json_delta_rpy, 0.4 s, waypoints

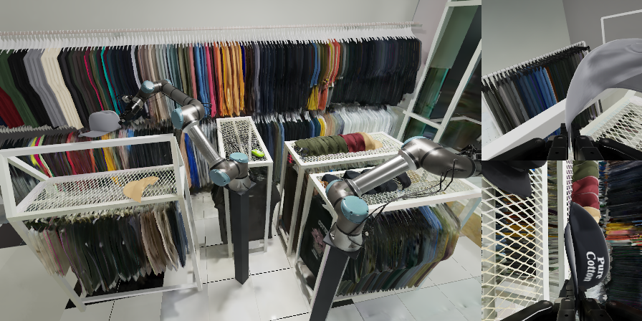R 834 -675 221, 57 67 -47, 31 35 88, 7. L -380 1028 390, -87 -32 -38, -25 94 -22, 7. Camera -915 -466 945, 64 56 -53, 65 -76 -2

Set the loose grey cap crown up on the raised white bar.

{"right": {"position": {"x": 0.1, "y": 0.0, "z": 0.1}, "grip": 0.00}, "left": {"position": {"x": -56.7, "y": -4.1, "z": -1.7}, "rotation": {"roll": 2.3, "pitch": 1.7, "yaw": 2.3}, "grip": 0.00}}
